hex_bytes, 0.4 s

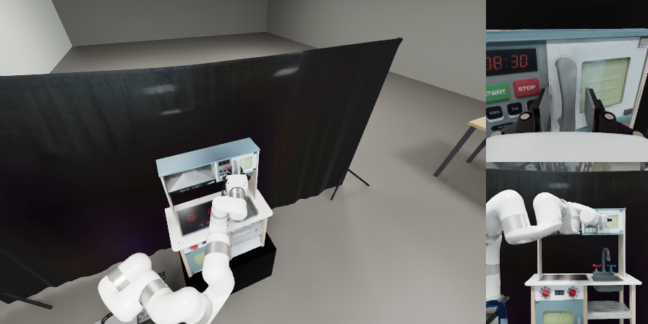R -38 740 835, -6 0 100, 100 0 6, 42. Camera 1063, 0 64 77, 100 0 0

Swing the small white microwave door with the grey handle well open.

7FE805804800800800950
